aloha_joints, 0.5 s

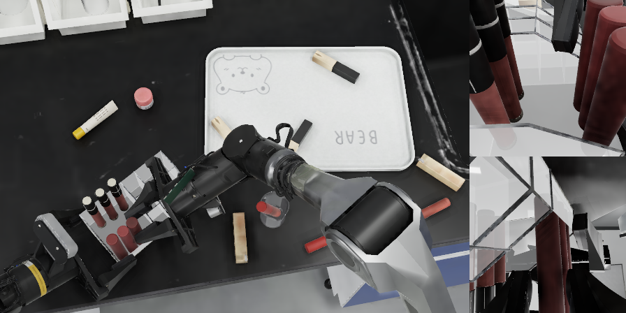R joints 32 132 -86 77 61 60, 309 107 73, -22 84 -49, -97 -26 -1, 23. L joints 10 118 -28 73 -63 -9, 312 167 27, 47 -78 -41, -85 -52 1, 93. Camera 0 8 968, 41 -7 -91, -17 -99 0
[0.176, 2.067, -0.497, 1.266, -1.095, -0.154, 0.95, 0.556, 2.305, -1.507, 1.348, 1.069, 1.049, 0.23]

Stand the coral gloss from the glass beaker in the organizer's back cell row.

[0.176, 2.067, -0.497, 1.266, -1.095, -0.154, 0.84, 0.495, 2.190, -1.490, 1.272, 1.116, 1.141, 0.22]
